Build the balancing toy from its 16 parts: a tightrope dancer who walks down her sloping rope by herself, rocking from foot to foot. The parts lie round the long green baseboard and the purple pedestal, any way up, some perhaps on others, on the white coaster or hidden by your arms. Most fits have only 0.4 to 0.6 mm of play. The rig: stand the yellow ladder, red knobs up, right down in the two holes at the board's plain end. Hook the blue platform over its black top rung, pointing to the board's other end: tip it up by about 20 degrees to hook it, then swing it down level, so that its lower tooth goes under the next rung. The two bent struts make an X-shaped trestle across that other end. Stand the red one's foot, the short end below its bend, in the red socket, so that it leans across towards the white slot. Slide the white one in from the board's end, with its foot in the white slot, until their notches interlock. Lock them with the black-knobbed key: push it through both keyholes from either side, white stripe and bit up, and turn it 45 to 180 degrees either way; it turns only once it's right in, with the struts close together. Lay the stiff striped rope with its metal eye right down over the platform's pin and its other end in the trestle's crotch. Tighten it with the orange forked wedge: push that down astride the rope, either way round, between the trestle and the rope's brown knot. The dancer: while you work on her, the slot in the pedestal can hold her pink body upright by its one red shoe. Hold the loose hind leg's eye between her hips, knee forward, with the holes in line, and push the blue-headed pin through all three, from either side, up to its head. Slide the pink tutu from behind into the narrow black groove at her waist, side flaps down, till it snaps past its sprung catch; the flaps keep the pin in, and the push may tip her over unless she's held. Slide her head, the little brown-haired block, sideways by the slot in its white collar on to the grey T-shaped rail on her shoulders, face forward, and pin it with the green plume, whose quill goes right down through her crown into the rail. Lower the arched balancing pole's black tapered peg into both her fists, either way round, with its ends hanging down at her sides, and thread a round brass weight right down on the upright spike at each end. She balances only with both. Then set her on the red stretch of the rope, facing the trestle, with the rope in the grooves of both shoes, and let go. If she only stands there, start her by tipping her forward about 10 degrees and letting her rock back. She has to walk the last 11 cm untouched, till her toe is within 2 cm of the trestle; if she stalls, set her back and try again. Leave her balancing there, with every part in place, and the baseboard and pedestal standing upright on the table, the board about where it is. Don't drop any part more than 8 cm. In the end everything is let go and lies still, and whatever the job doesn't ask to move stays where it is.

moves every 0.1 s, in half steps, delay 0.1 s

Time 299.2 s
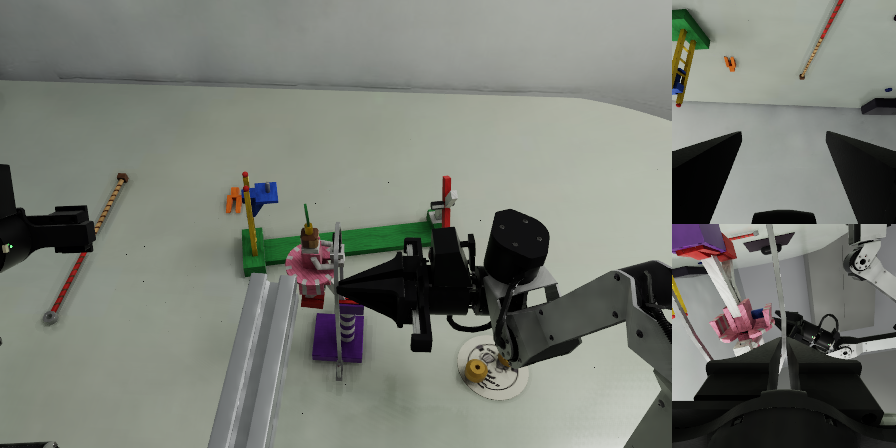C548 R498627340400503504495481402004 L415614355496558581400501494075

R496486506508500503497
R499486508508502503497
R503486508508502501497
R503486508508502501497
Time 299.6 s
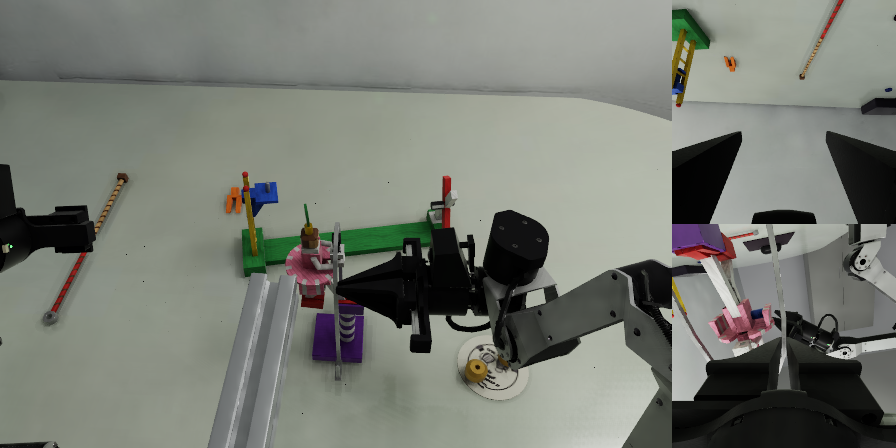C548 R497627340400503504495482402004 L415614355496558581400501494075

R502486506508500501497
R500484506508500501497
R500484506508502503497
R500482506508500503497
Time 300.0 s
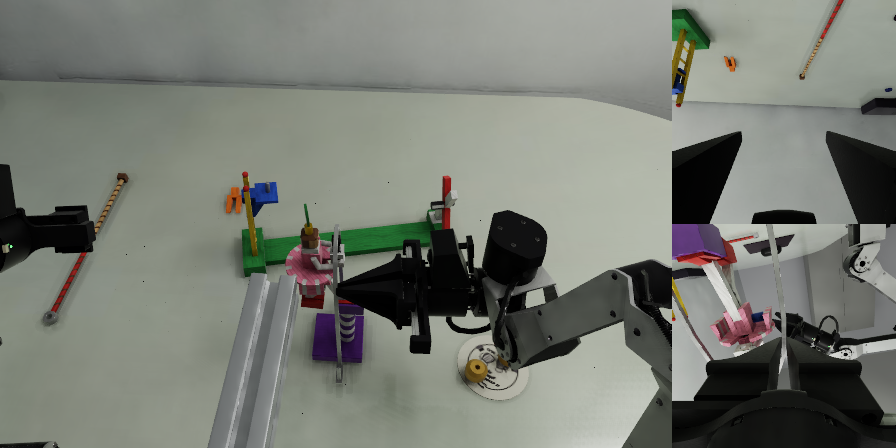C548 R497627340400503504495482402004 L415614355496558581400501494075

R500484506508500501497
R500488506
R500490504
R500494504
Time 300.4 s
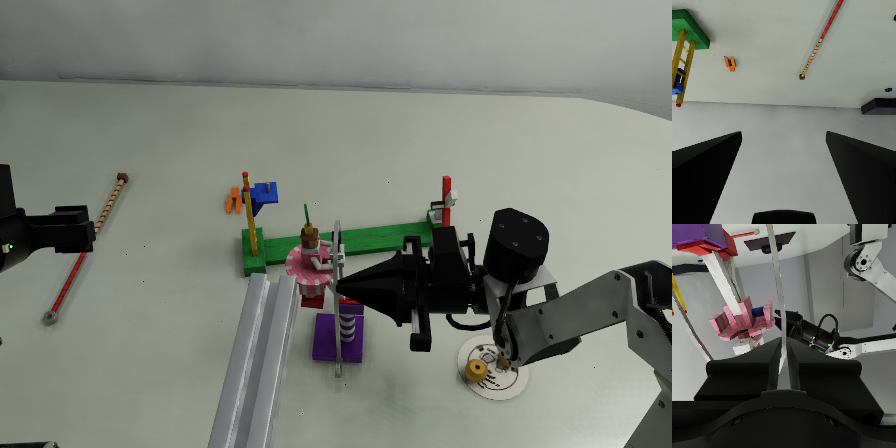C548 R497626341400503504495484401004 L415614355496558581400501494075

R500496502
hold
hold
hold
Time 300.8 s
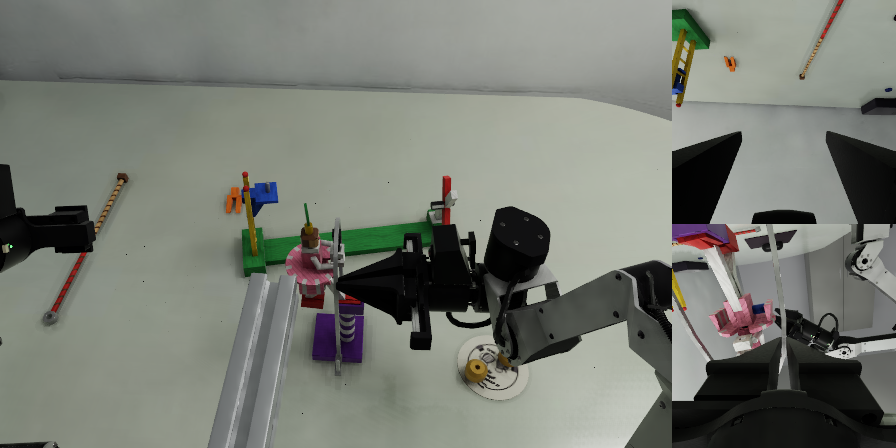C548 R497625341400503504495485401004 L415614355496558581400501494075

hold
R500506500
R498510498
R498512498
R498516496
R500516498
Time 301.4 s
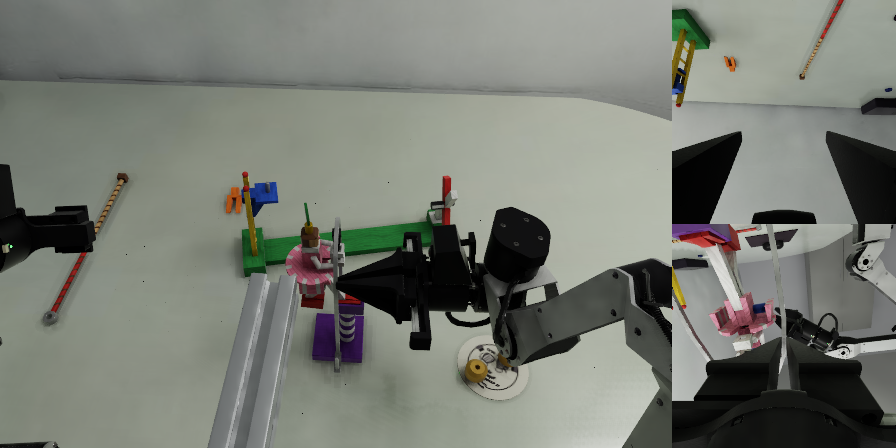C548 R497626341400502504495487401004 L415614355496558581400501494075

R502518500
R502518500
R502518498
R502518496
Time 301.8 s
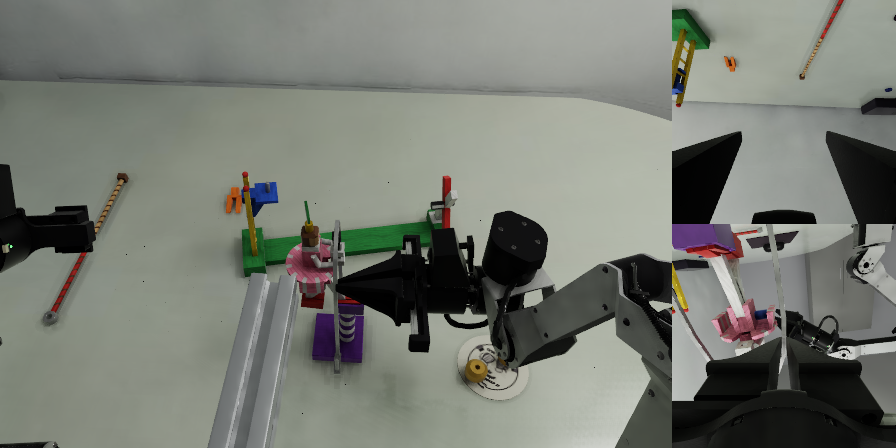C548 R497628342400502505495486401004 L415614355496558581400501494075

R500518494
R500518494
R498516496
R498512496
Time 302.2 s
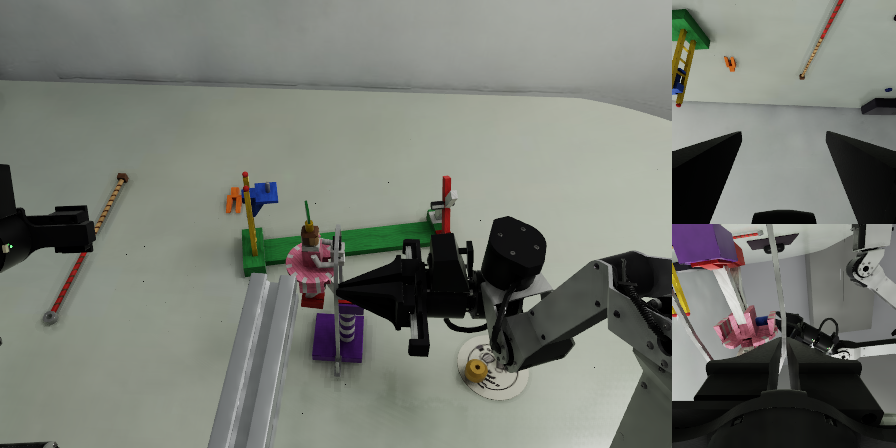C548 R498629341400502505495487401004 L415614355496558581400501494075

R500512496
R500510496
R500510496
R500510496
R500512496
R500510498
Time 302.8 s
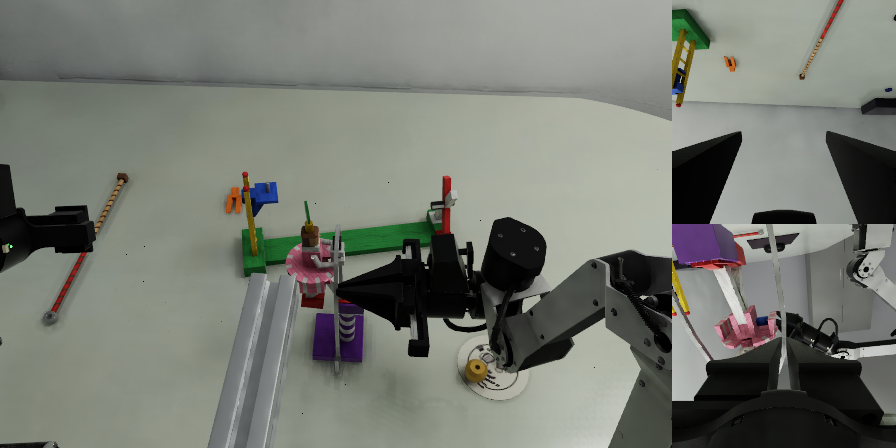C548 R497629341400502505495488401004 L415614355496558581400501494075

R500510498
R500500500500500500497
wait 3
R500498498500500500514
R500496498500500500512
R500494498500500500508
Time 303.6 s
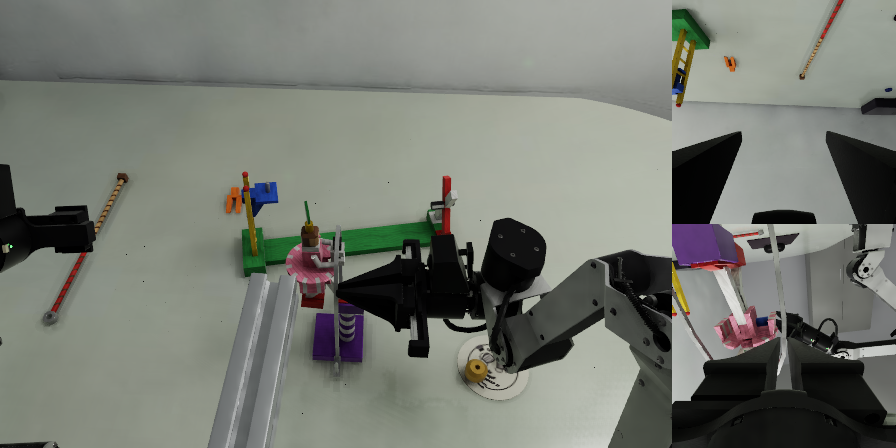C548 R498630341400502505495487401014 L415614355496558581400501494075

R500492500
R500494500
R500494500
R500494500
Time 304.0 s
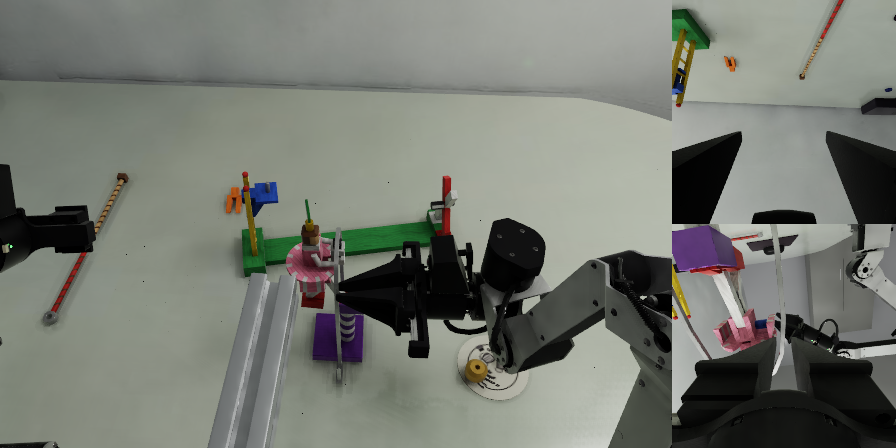C548 R498630341400502505495486401015 L415614355496558581400501494075

R500492500
R500494500
R498496500
hold
hold
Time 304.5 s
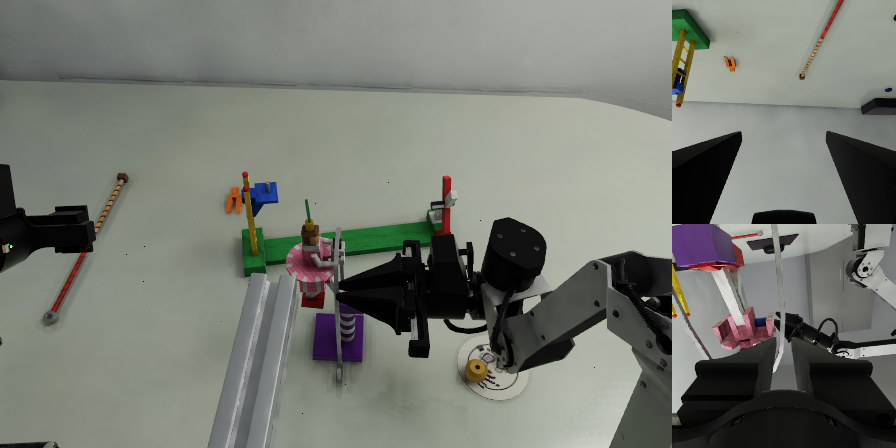C548 R497629341400502504495487401015 L415614355496558581400501494075

R512500505502502500500
R527502508
R546512521502510496500
R559524534503518492500
R561532540499522490505
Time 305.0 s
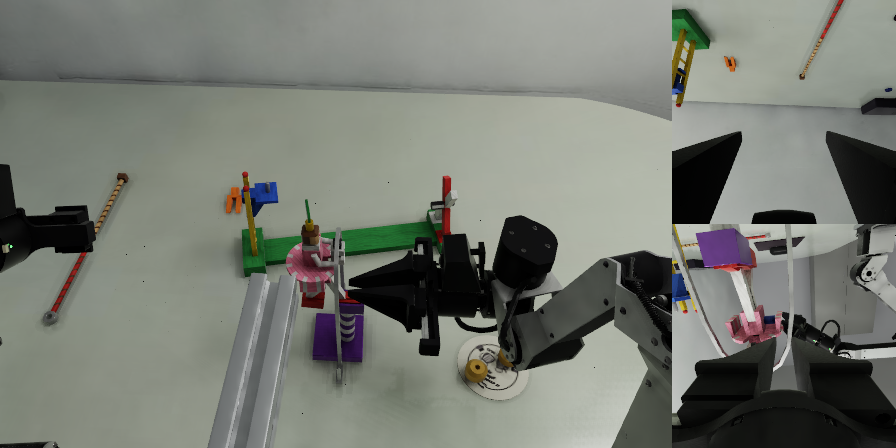C548 R504632345401505510490491401015 L415614355496558581400501494075

R561536542499524490505
R559538542499524490500
R563540538497522488505
R565544533495522486505
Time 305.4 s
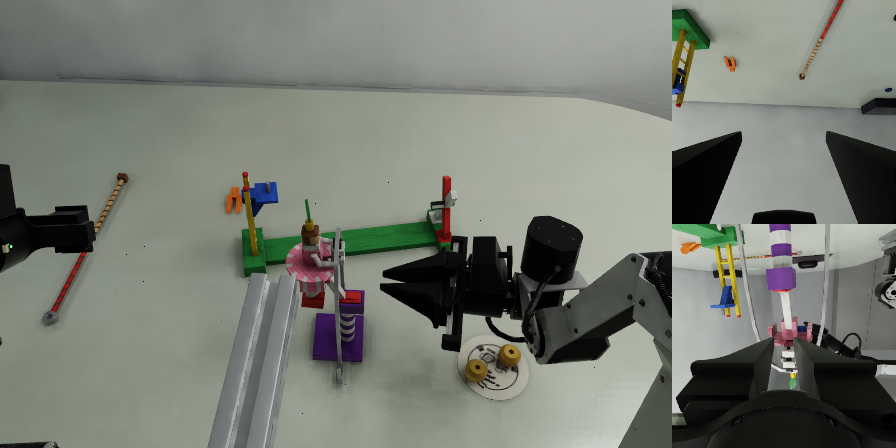C548 R514639351403512523476494403020 L415614355496558581400501494075

R567542535497524486500
R548528529499518490500
R550530520497516490500
R559538516497516486500
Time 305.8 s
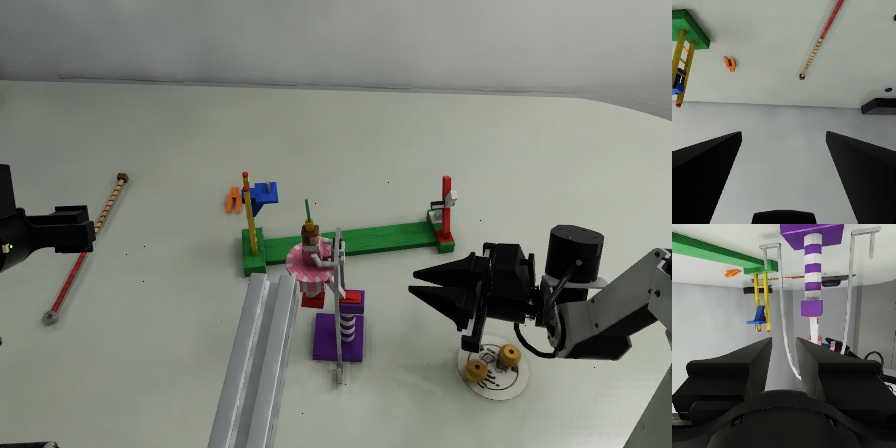C548 R524645355408520534465497406023 L415614355496558581400501494075

R569544515495520484500
R551530514495516490500
R550530504493514490508
R560536498495514484508
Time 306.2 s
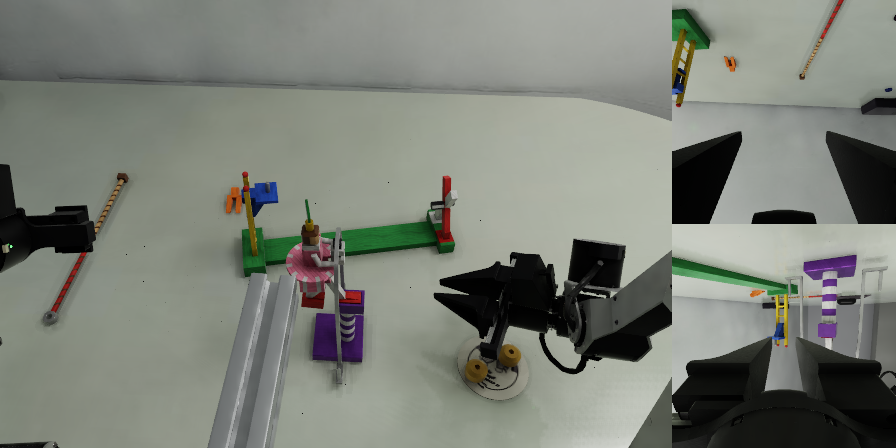C548 R534652357414529542456499410026 L415614355496558581400501494075

R572542495493516484500
R548524500495512492500
R548522493491510493500
R555530480491508487500
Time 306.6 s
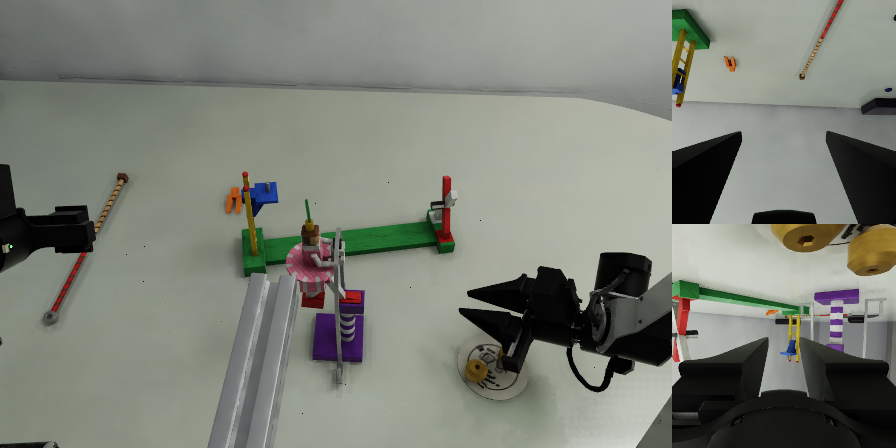C548 R543658355419538546451501413030 L415614355496558581400501494075

R561532478491512487500
R553524478491510491507
R540518477492506495507
R533512480494506496500
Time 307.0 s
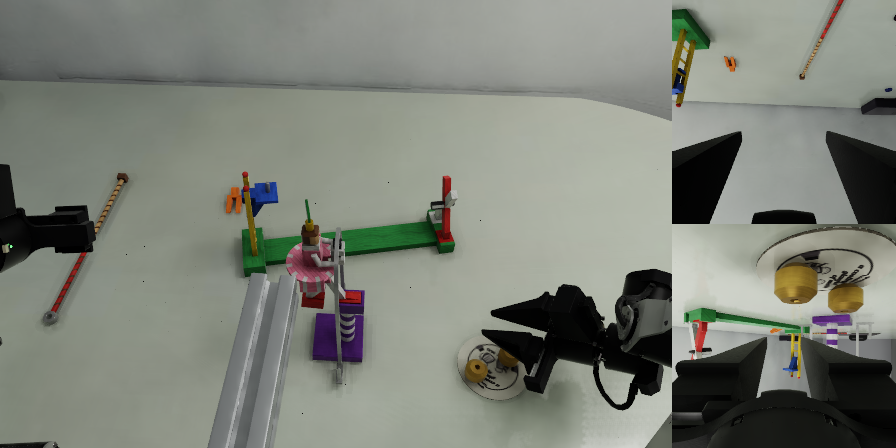C548 R552663349424546547448501415036 L415614355496558581400501494075

R529510484496506496500
R521508488
R515506491496502498500
R513506489
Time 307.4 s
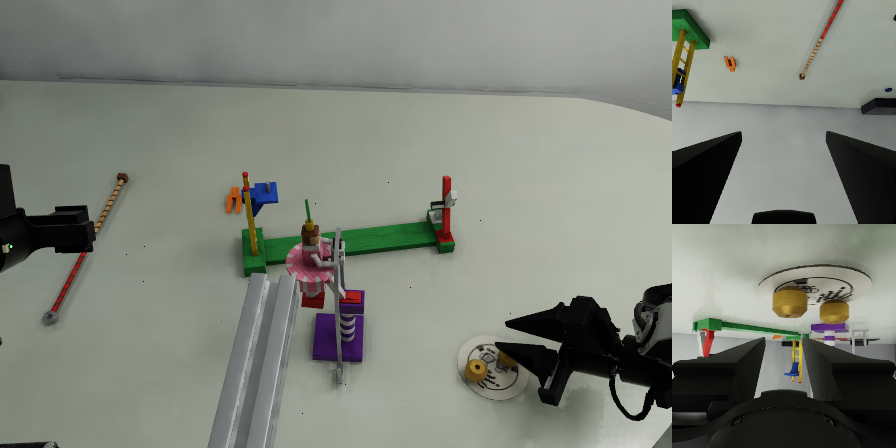C548 R556665346426549547447501415036 L415614355496558581400501494075

R513504489
R513504489496502500500
R513504491
R514504493496502498500
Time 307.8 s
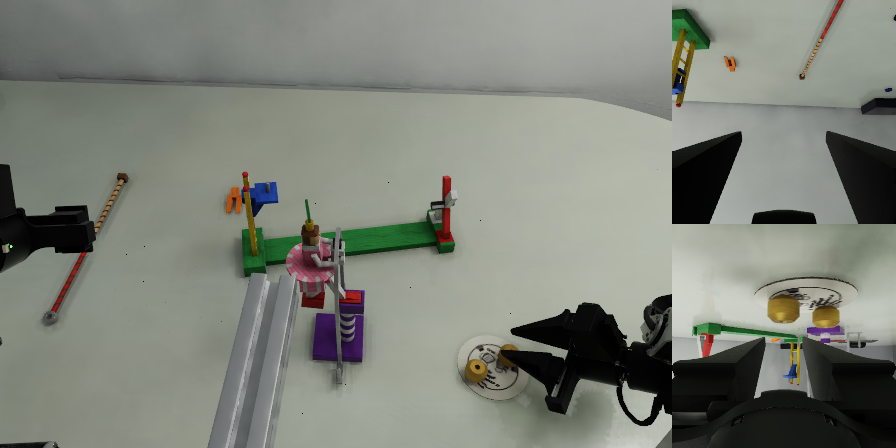C548 R557665344426549546447500415036 L415614355496558581400501494075

R510504497
R504500502
R502500502
hold
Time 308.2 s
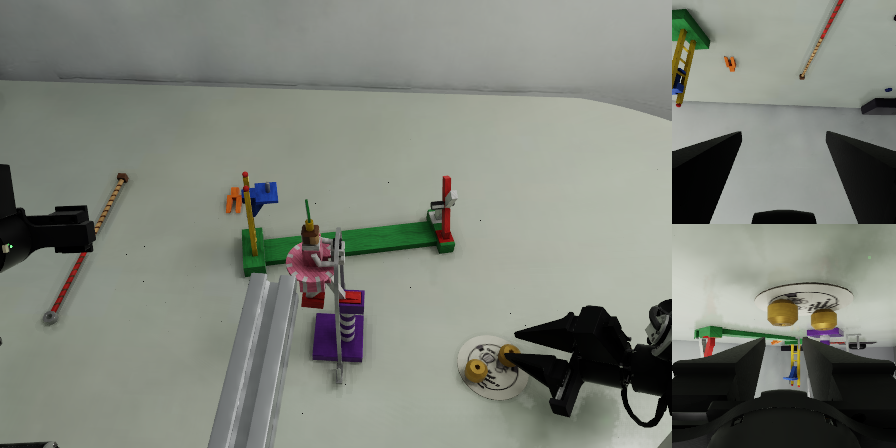C548 R558666344427551546447499415036 L415614355496558581400501494075

R502510502
R502520502502500502500
R502516502
R500516498
R500516500
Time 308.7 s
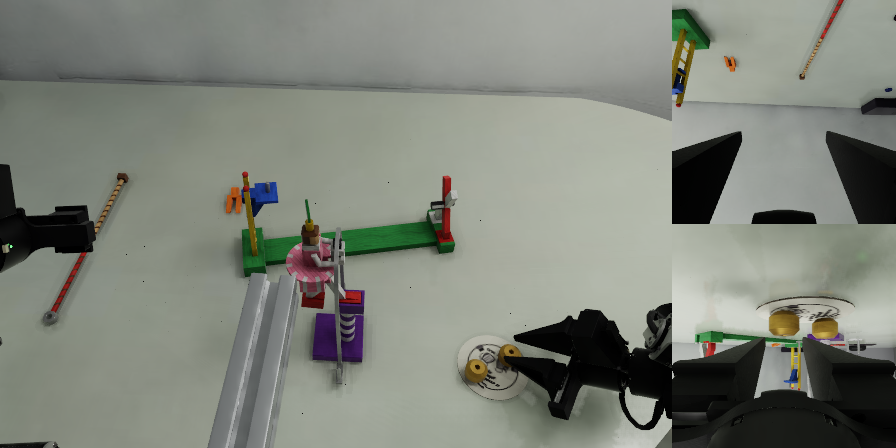C548 R559669344427551546447500415036 L415614355496558581400501494075

R500516500
R498516498
R498516498
R498516498
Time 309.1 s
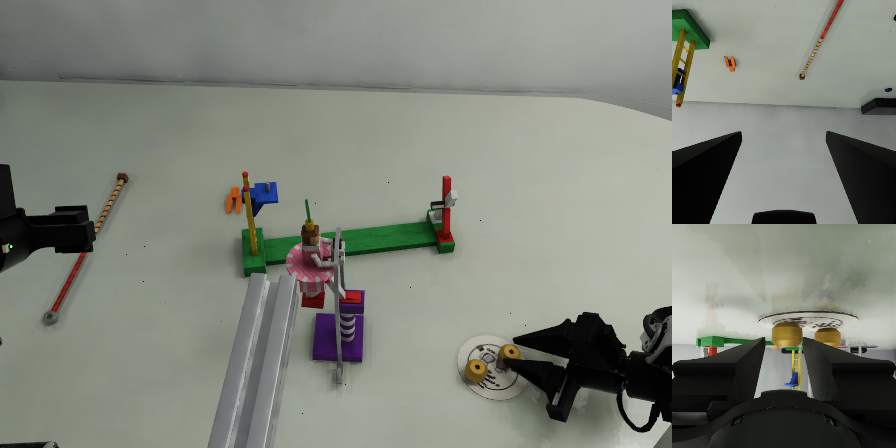C548 R559672344427551546447501415036 L415614355496558581400501494075

R496512496
R496506496498500502464
R496502496498500502464
R498500498498500502472
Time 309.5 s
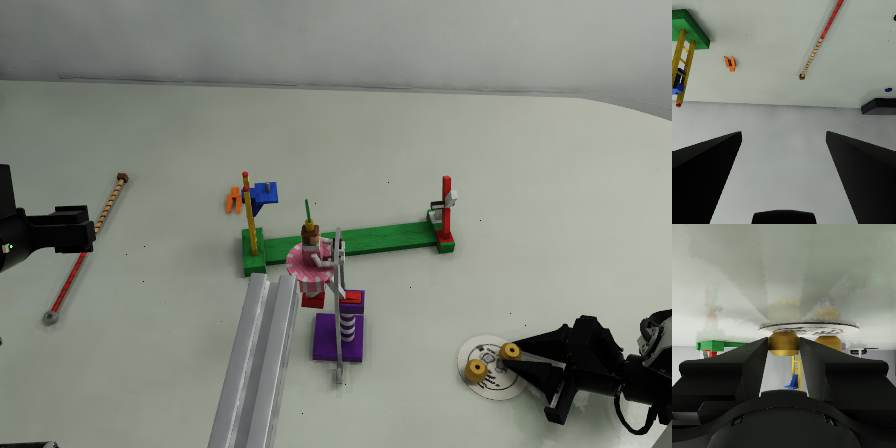C548 R559673344427551546447500415030 L415614355496558581400501494075

R498500498500500502471
R498500498500500502471
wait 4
R500488500
R500476500
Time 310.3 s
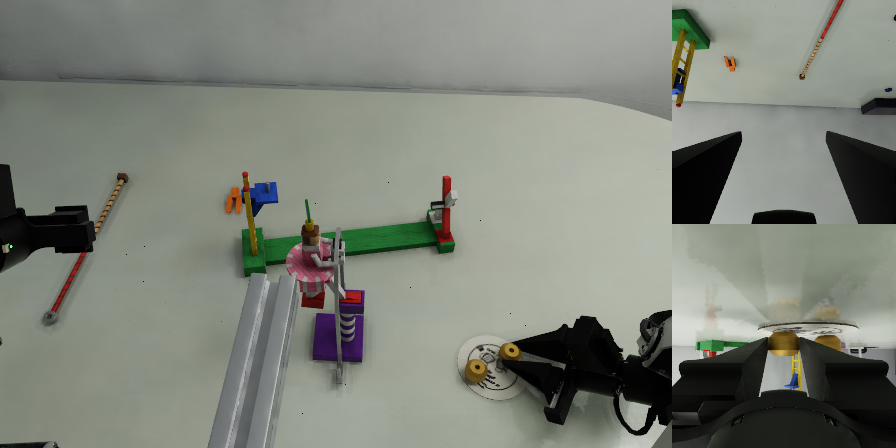C548 R558673344426550546447499416030 L415614355496558581400501494075

R494464500
R488458503502502498490
R474458498502504496490
R461462493504502494490
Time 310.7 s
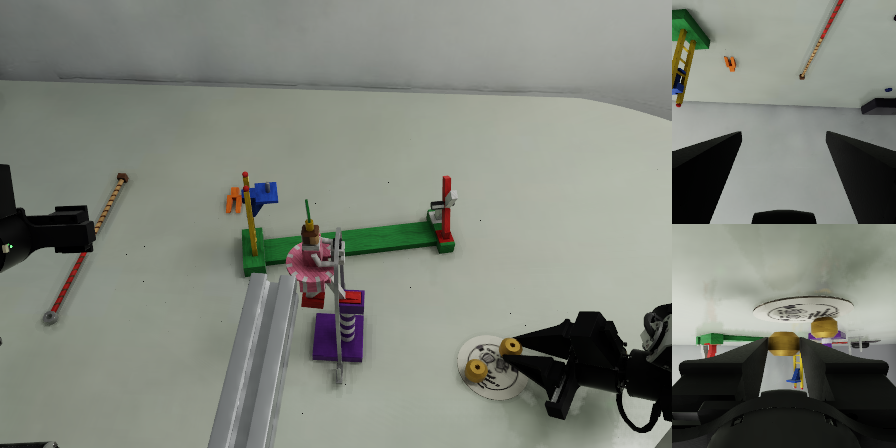C548 R556667343427550547444495418030 L415614355496558581400501494075

R449470490508502493490
R439476488508502495490
R433480483508502495490
R428482481508500493490
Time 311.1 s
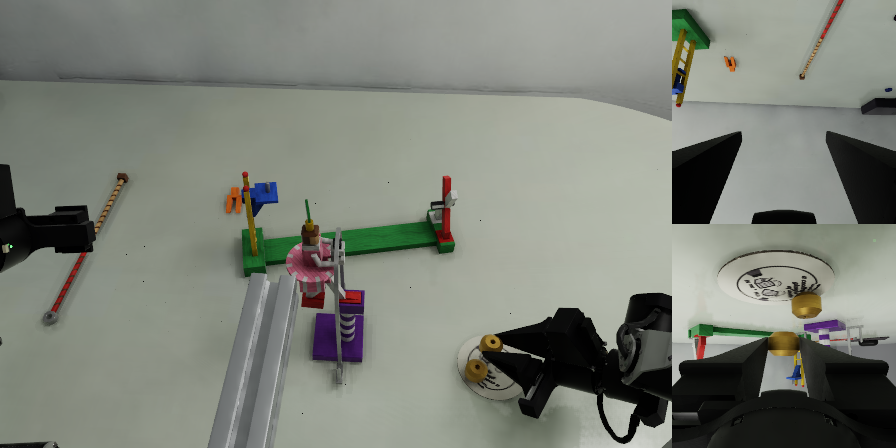C548 R547663341431552551439496421030 L415614355496558581400501494075

R426480481508500493490
R422478482508500495490
R420476480510498497490
R416476478510498497490
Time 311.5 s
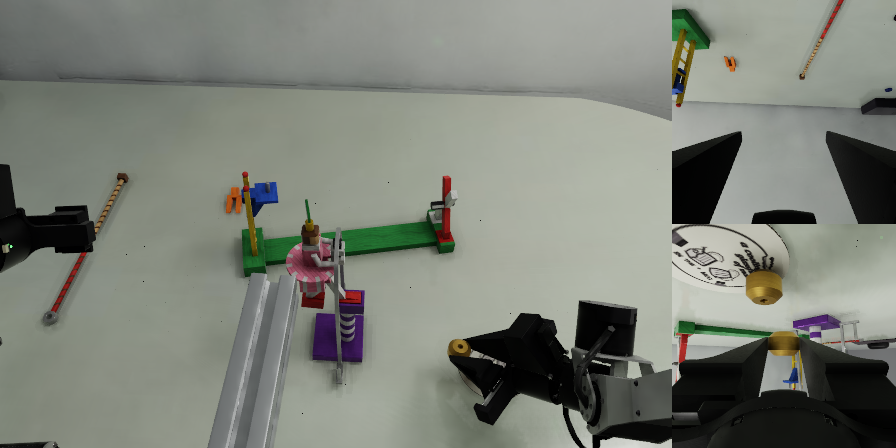C548 R535662339436554555433497425030 L415614355496558581400501494075

R414474478510500497490
R410472476510496501490
R406470475510496503490
R406474473508498501490
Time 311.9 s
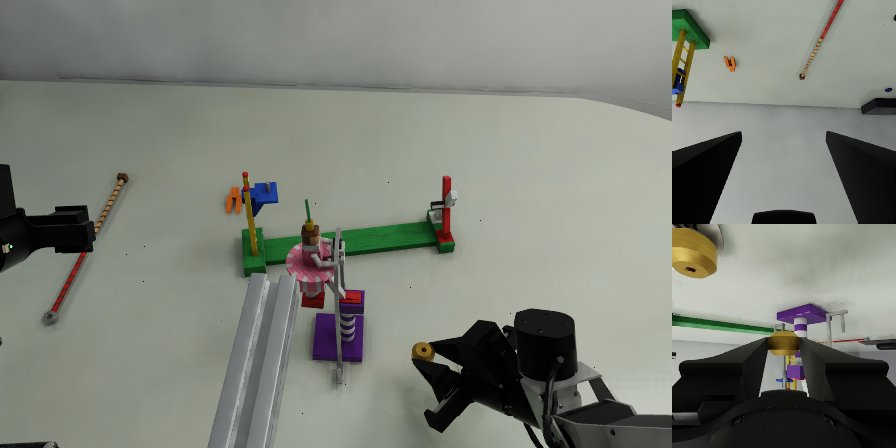C548 R523659336442554561427500432030 L415614355496558581400501494075

R430480477506492502490
R426476481506490504490
R427476491504502504490
R435478489504498504490
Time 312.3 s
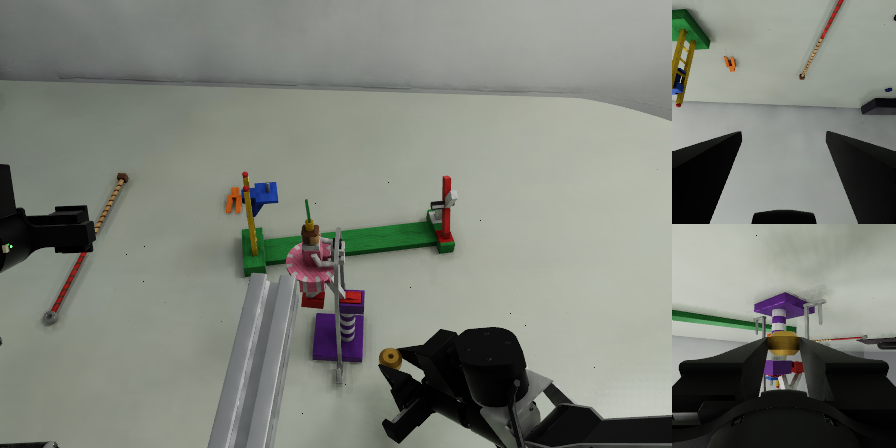C548 R512657334445554564425502434030 L415614355496558581400501494075

R439488490504494504490
R448496500
R450498502502500502490
R468498500
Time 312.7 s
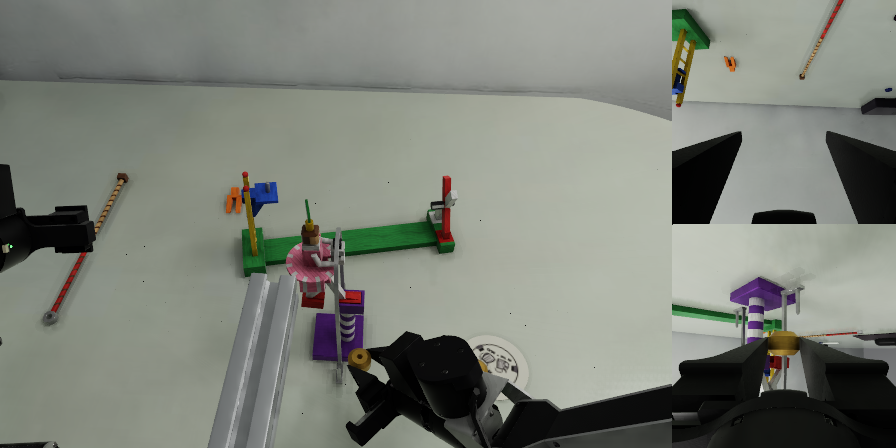C548 R503657333444553564426502433030 L415614355496558581400501494075

R474500504
R477502510
R479504512
R483506509
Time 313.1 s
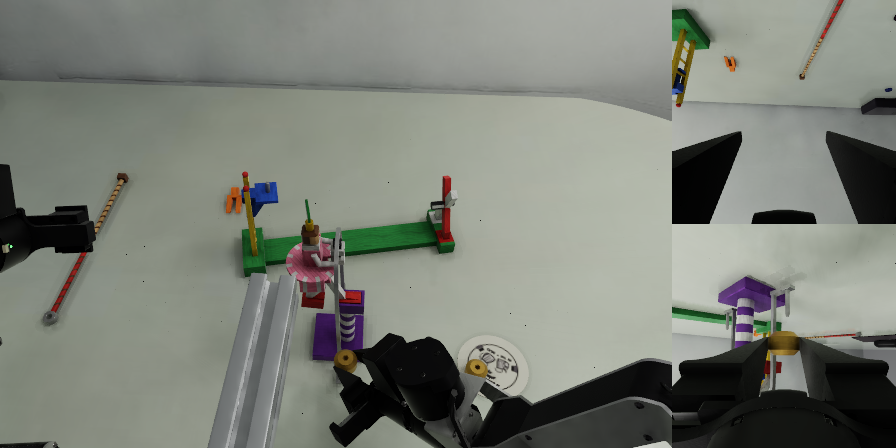C548 R499659333443553563426502432030 L415614355496558581400501494075

R487502509
R489500509
R493502509
R493504509
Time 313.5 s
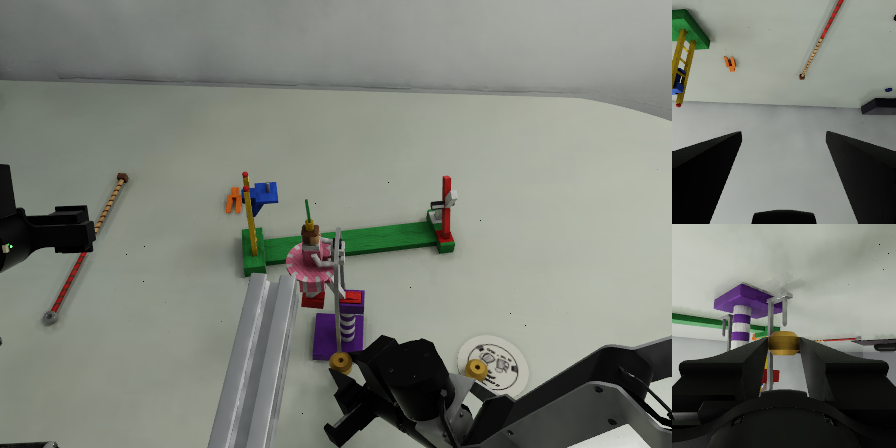C548 R498661334443553563426502432030 L415614355496558581400501494075

R494500506
R496496504
R494492504
R494490504
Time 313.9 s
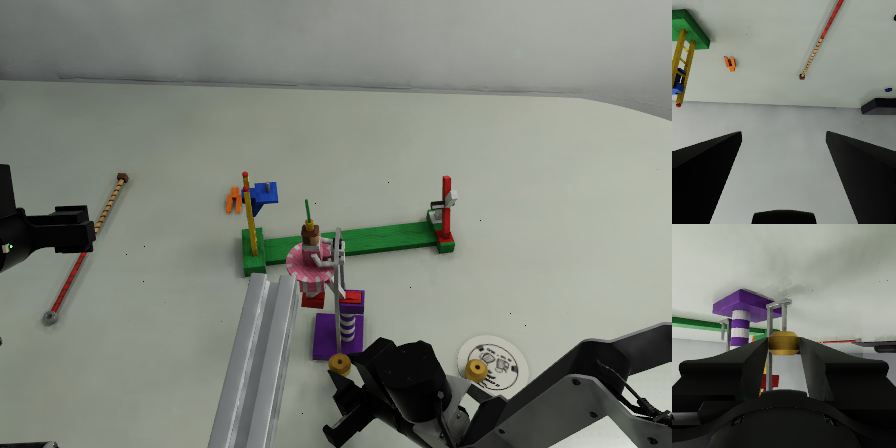C548 R498662334444553563426502432030 L415614355496558581400501494075

R494490504
R494490504
R494492504
R496494504
R498496502
hold
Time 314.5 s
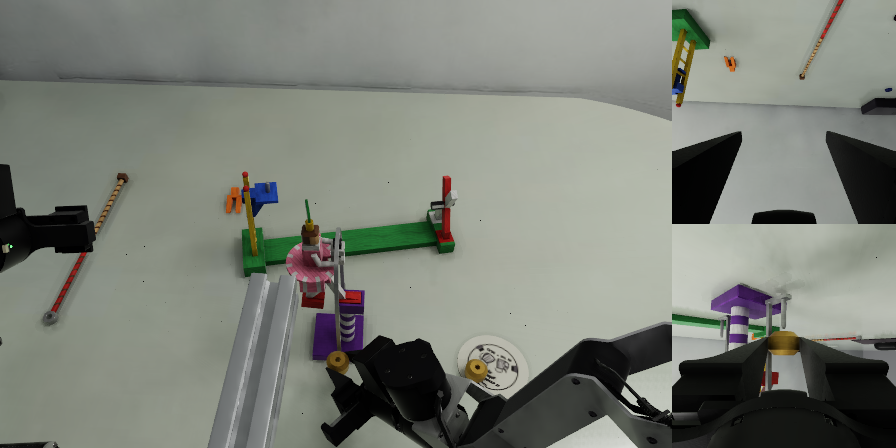C548 R497661335443552563426502432030 L415614355496558581400501494075

hold
R500504500
R502508498500502498490
R504512496
R504512496
R504510496
